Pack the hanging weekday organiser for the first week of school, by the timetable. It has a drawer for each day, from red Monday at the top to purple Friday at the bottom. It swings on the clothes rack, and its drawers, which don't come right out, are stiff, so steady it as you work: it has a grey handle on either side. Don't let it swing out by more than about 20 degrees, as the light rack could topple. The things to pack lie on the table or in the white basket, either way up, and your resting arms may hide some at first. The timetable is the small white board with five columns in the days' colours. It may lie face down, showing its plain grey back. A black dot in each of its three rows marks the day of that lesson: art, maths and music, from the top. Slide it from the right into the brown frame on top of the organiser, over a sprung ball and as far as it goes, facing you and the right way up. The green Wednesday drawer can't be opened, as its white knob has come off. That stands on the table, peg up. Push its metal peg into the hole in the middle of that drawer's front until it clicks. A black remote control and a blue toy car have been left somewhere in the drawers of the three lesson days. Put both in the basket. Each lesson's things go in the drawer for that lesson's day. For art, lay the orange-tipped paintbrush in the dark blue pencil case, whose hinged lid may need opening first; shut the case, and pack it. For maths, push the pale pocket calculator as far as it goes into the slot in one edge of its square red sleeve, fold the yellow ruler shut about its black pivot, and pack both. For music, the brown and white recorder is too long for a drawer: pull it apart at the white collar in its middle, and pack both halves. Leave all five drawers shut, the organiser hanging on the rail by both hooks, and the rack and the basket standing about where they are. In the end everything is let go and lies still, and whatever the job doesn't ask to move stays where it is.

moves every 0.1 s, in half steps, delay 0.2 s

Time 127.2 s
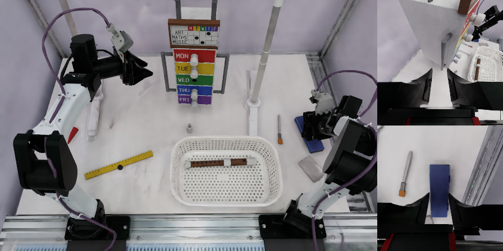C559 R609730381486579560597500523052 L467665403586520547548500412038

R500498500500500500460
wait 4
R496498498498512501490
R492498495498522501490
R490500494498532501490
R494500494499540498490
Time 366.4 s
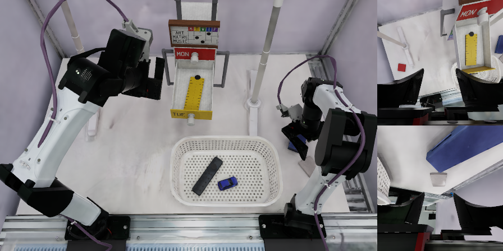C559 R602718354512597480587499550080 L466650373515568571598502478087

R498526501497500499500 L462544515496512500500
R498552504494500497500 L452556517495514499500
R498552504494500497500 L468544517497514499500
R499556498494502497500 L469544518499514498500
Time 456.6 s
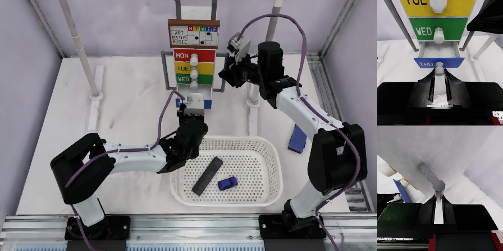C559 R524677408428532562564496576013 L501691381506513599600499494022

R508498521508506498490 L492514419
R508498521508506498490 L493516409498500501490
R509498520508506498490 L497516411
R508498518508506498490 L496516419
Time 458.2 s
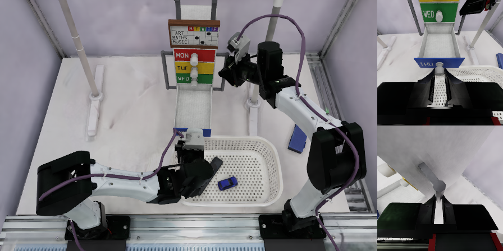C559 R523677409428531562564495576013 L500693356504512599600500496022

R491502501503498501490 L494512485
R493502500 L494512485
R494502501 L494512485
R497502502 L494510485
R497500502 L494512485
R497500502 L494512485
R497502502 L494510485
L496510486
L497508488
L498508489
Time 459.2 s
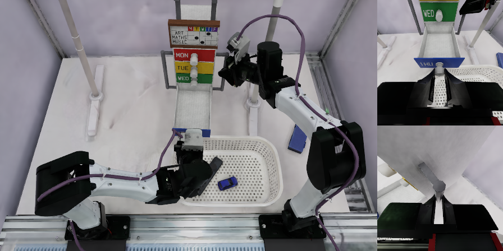C559 R523677409428531562564495576013 L500693355505512599600500495022

L498508489
L498508489
L498508489
L498508489
L498508489
L498508489
L498508489
L498508489
R498500501503500501526 L498508489500500500515
R498500501503500501526 L498508489500500500515
R498500501501500502524 L498508489501500502514
R492488491494498510500
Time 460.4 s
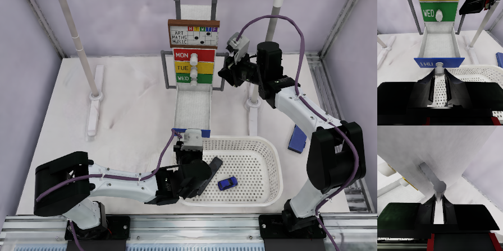C559 R524678410429532563564492576025 L500693355506512599600500494028

R489472486496496514500 L495494508
R489470486496496514500 L495494508
R490472487495496512500 L497494506
R503470477497496511500 L500480500501498497500
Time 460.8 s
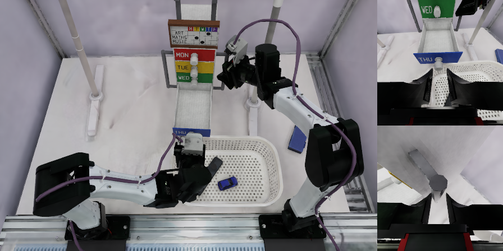C559 R524681411431533565565489575038 L500695353507513599600501493036

R516466472500498507500 L502464492501498495500
R525466467 L505456488
R531474466 L505444488500500493500
R534490466496502500500 L507442484501502495500
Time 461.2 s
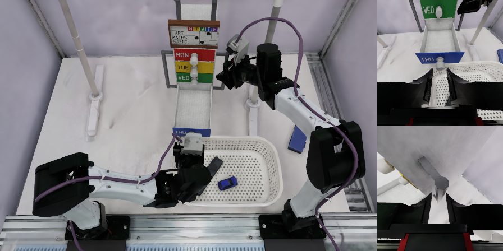C559 R524678409429531563564492576038 L499694353505513599600502495036

R534506466493502500500 L503448485499504498500
R539520463487508498500 L498448492498508501500
R545526462487512498500 L493448500497512502500
R549526462487516498500 L491444505497516502500
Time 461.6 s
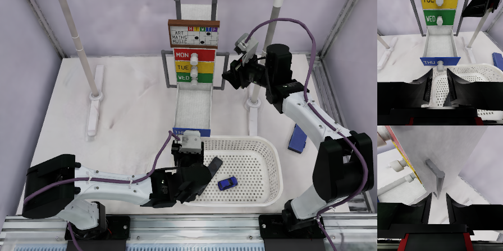C559 R528673406429528565566491575038 L499687351506512599600500494036

R552526462490520499500 L497444506495520503500
R559530465490526499500 L495450512494522506500
R564538467487532498500 L498454513493526509500
R573544471487538498500 L497460518494530510500
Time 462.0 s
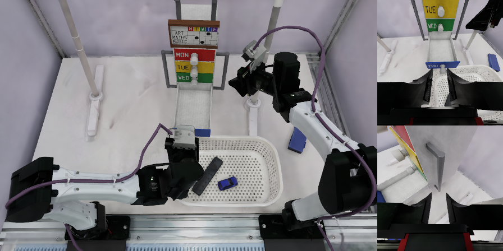C559 R534676399432530567569494572038 L496680351510513599599498490036

R580546471487544498500 L497460523494534510500
R589552473488548500538 L500468528494536510500
R592552476490550499538 L503476528494538510500
R580542486493544500527 L509486520496534509500
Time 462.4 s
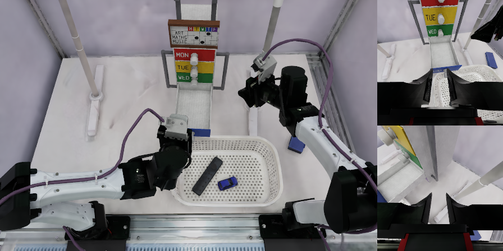C559 R543682393443534575579498561043 L492675355518515597598500482036

R581542492493544500500 L511492523495536508500
R585542494493546500500 L511494526495538508500
R579540493493542500500 L509496527495536508500
R585540491493542500500 L505496532495538508500
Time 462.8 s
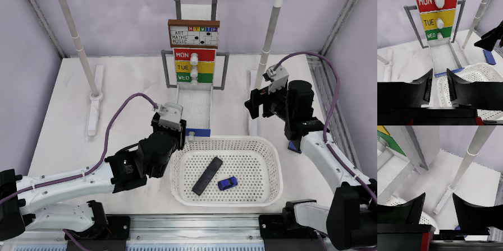C559 R554688389458537583589500545076 L490673360528518594596502471036

R589536489495542499500 L506498534497542506500
R584534490495540499500 L504496535496540505500
R590536487493542500500 L504492535499540503500
R589536485493542500500 L507492531498540501500
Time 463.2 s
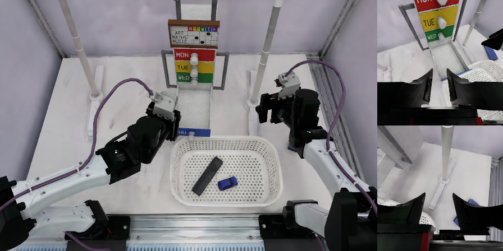C559 R565694387473541587596502528076 L486674367536523590592504462036

R586536484495540499500 L510488529500538500500
R582538482494540497500 L506486534500538500500
R577538480494540497500 L508486537501540502500
R574536480494540497500 L504480542503542501500
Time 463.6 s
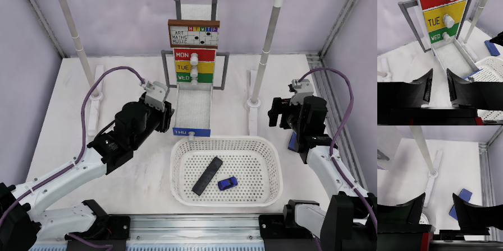C559 R576700384489544589599503511076 L482676374544526586588504453036

R571536479495540499500 L502476543504542500500
R562534480496536498500 L504476542505544497500
R555532479496532498500 L506476541505544497500
R551530479498532497500 L507476543505544497500
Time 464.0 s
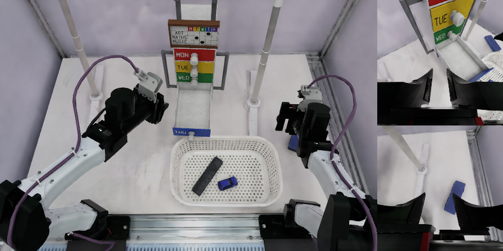C559 R585705381503547588600504495076 L477678381552529580583504444036

R549528480498530497500 L505474544508542498500
R543530482498530497500 L507472543508540498500
R538532482497530495500 L504474542508540498500
R535532481497530495500 L506476541508538498500
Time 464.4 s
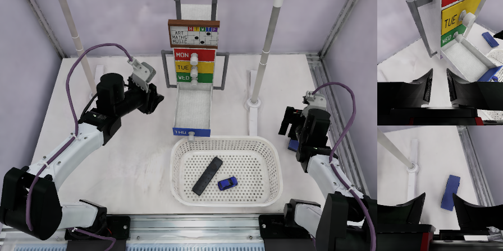C559 R589710379512549587599504485076 L474679388560531573577502436036

R534536480495530496500 L504480542508538498500
R533540481495528496500 L505484536506536499500
R529544483495526496500 L508484533506534499500
R523536489495520496500 L511482519505528497500
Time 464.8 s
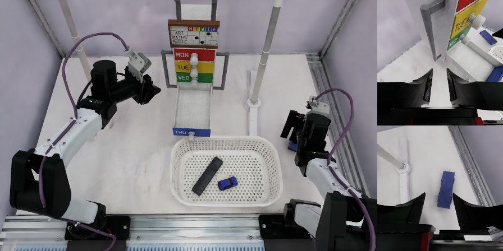C559 R594714376523549584596503472076 L471678397569531566568502427036

R521532492495518496500 L513482513505526497500
R519526496498516497500 L511484510505522497500
R518528494498514497500 L508484514505520497500
R515526494495512496500 L508486509505518497500
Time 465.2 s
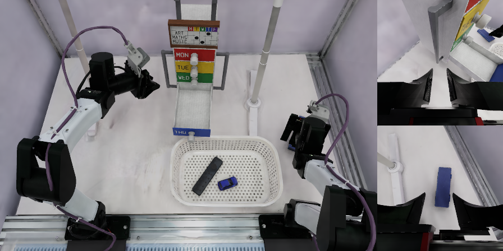C559 R596718374529550582594502466076 L471679401574531560562502422036

R515524494495510496500 L509486507505516497500
R516522495497510495500 L509484504505516497500
R515526494497510495500 L509482507507514496500
R516532491495512496500 L505482509507514496500
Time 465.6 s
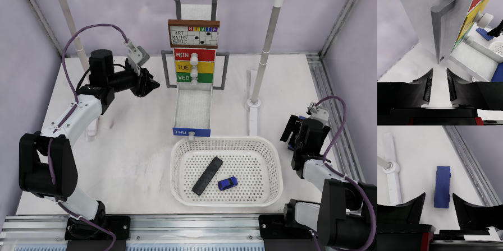C559 R596721374531550581593502463076 L471679403576531557560502420036

R514526492495512496500 L507482508505512497500
R513518495496510498500 L507480508505512497500
R510510494498508497500 L508480505507512496500
R510510494498508497500 L508482502505512497500
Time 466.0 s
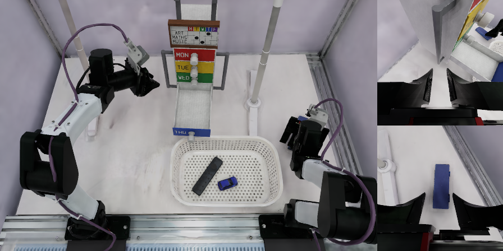C559 R597723374532550580592502461076 L470679403577531556559502419036

R511512491495506496500 L507484500505510497500
R511512491495506496500 L508484502505510497500
R508514490494506497500 L505486501505510497500
R507510491495504496500 L504488502503508498500
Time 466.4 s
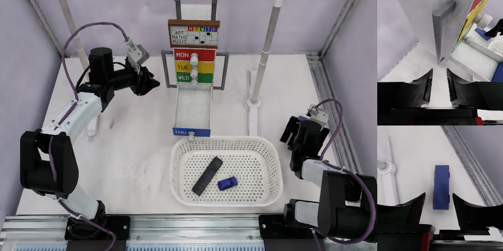C559 R597723374533549580592502460076 L471679404577531555557502418036

R504506495 L502494499
hold
hold
hold
